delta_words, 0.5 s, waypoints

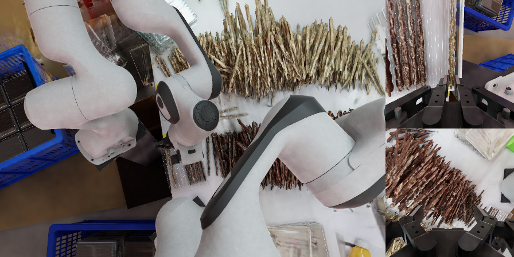R 279 685 69, 1 100 -3, -77 -1 -64, 85. L -81 949 124, -34 94 -9, -91 -35 -23, 10. Camera 994, 0 98 19, 100 0 0

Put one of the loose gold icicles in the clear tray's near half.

L down 10 away 2 cw 1 close 8
